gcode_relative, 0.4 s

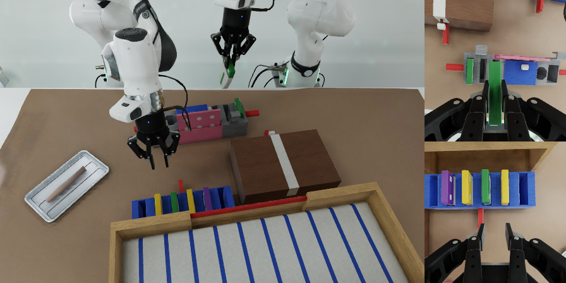R 616 -152 177, 37 9 -92, 15 -99 -3, 35. L 335 46 292, 27 -10 -96, 23 -96 17, 17. Camera 1060 -13 860, -60 1 -80, 1 100 0

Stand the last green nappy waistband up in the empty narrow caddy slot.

T1 G91 G1 X-0.3 Y-0.5 Z0.1 A0.0 B-0.3 C0.3 S34.2
T2 G91 G1 X-2.5 Y0.4 Z-58.8 A6.2 B-3.5 C-1.6 S0.1
